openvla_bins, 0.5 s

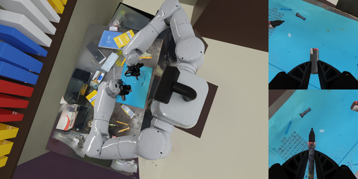R 5 -117 1090, 13 40 91, -89 45 -8, 11. L -47 12 1068, 40 7 91, 19 97 -16, 16. Camera 1091, 0 -16 -99

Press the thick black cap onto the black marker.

128 125 110 128 128 128 0 128 125 110 128 128 128 0
